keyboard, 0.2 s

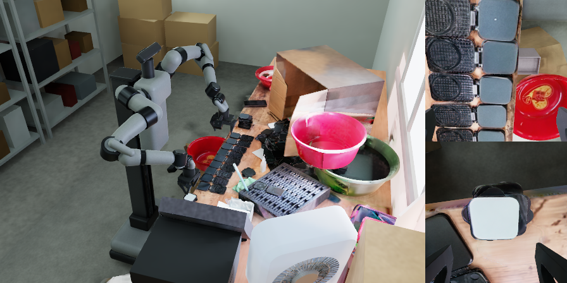R -110 1193 1346, 0 100 0, 45 0 89, 60. L 59 1107 1724, 0 100 1, -95 -1 32, 89. Camera 1272, 0 56 83, 100 0 0

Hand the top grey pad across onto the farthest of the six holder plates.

R> d1 f6 s1
